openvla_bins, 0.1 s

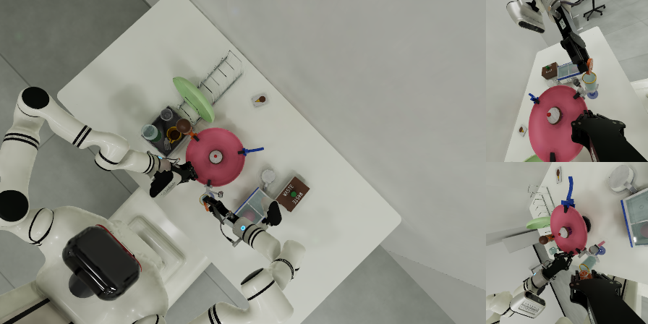R -101 133 1161, -68 -37 64, 24 71 66, 38. L -162 48 1231, 55 21 81, -69 66 30, 4. Camera 1354, 1 -7 -100

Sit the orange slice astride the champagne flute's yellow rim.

129 127 130 128 128 128 95 128 128 128 128 128 128 0
